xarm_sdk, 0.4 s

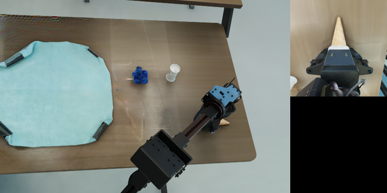R 295 -328 22, -1 1 -100, -100 7 1, 41. Camera -4 -2 743, 44 -19 -88, -7 -98 18
arm.set_servo_cartesian([295.3, -327.8, 21.5, 179.7, 0.3, -94.0])
arm.set_gripper_position(722)

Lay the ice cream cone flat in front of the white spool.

arm.set_servo_cartesian([299.1, -316.6, 48.7, 179.5, 0.4, -94.0])
arm.set_gripper_position(422)
